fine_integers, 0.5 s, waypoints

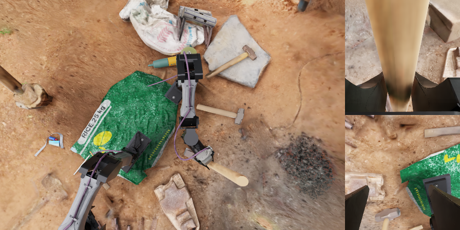R 71 -521 313, -6 -19 -98, -95 30 0, 87. L 354 -51 303, 96 -26 -9, -26 -96 1, 28. Camera 160 -84 1160, -10 14 -98, 81 58 0
7142,-52071,31347,17536,-24018,1783,8669,35391,-5074,30286,21754,-2805,19779,2831

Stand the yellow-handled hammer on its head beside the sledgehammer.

7152,-52084,31349,17544,-24023,1801,8700,35138,-5201,29746,21949,-3210,19727,8692
